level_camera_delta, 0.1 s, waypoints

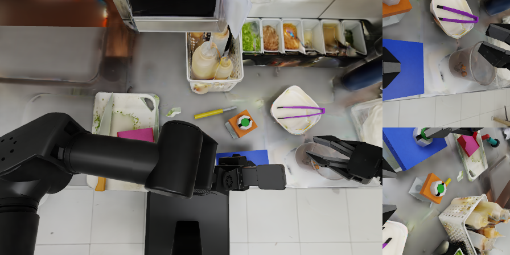R 336 496 15, -66 64 39, 51 0 86, 36. L 173 539 -41, 66 75 5, 8 1 -100, 0. Camera 707, 1 99 14, 100 -1 0

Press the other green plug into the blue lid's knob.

R501500500500500500501 L495513498499500502500
